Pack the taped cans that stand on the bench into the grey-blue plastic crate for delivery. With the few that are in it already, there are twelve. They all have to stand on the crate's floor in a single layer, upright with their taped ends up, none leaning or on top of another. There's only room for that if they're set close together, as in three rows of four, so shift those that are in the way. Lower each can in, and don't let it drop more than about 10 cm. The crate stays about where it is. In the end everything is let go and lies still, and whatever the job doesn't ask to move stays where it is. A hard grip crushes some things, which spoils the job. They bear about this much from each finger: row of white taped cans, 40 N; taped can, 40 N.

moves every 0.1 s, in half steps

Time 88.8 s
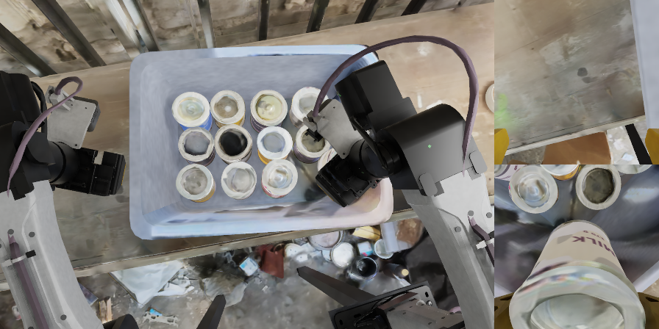C579 R540665279496600508573498569068 L433665281493599516598510482093

R486562492485506494500 L482484499505504503500
R489554495490504497500 L488486499503504503500
R491544496490504497500 L488486499
R491536496492502498500 L488486499
R490524497 L488486499
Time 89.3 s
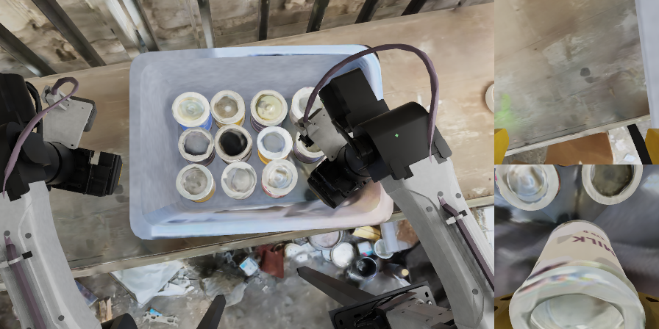C579 R539675279499600501574500568068 L432664281493598517598510482093

R490522497 L490488497
R490520499 L494492498
R490520497
R490518497
R490518497
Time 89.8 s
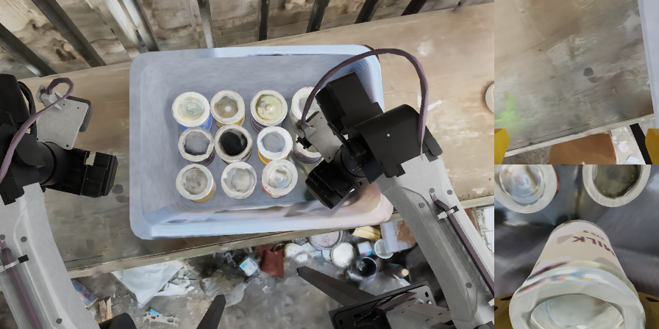C579 R539679279499600501574500568068 L431663281492598518597511481093

R490518497
R490512497
R490504497
R490500497
R490500497
R492500500
R492500498
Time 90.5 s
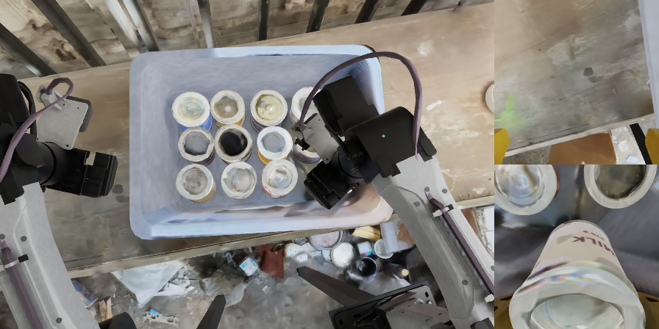C579 R538681279499600500574500568068 L431663281492598518597511481093

R492500498
R494500498
R498500499
hold
hold
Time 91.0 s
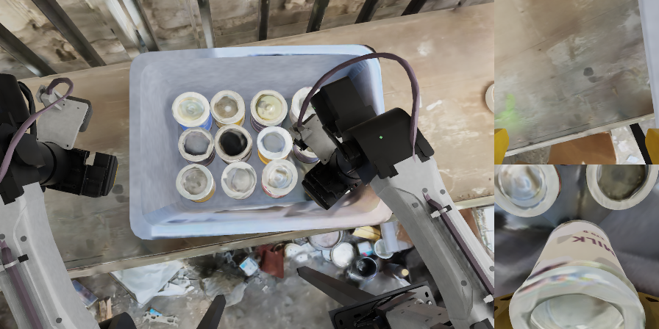C579 R538681278499600500574500567068 L431663281492598518597511481093

R501518498
R502538494498500499500
R502560492
R502570494
R493572502
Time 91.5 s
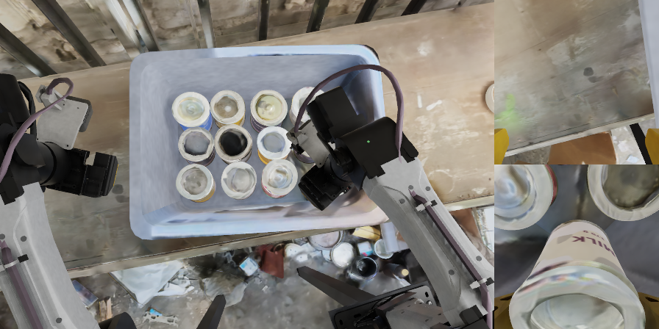C579 R537692279499600501574500567068 L431663281492598518597511481093

R488572507
R487566511
R490558508496500499500
R493542504
R495532503
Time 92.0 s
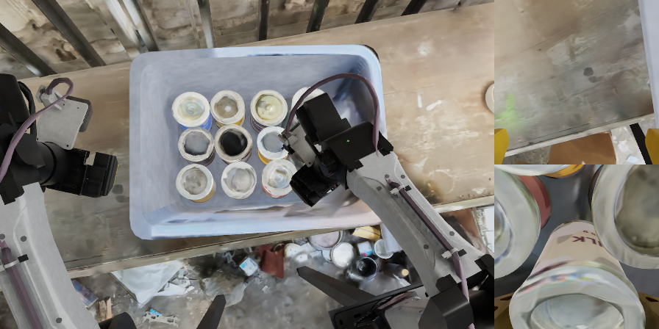C579 R535703282498600502574500567068 L431663281492598518597511481093

R496524499
R498520499
R498514499
R498510499500500500500
R499508498
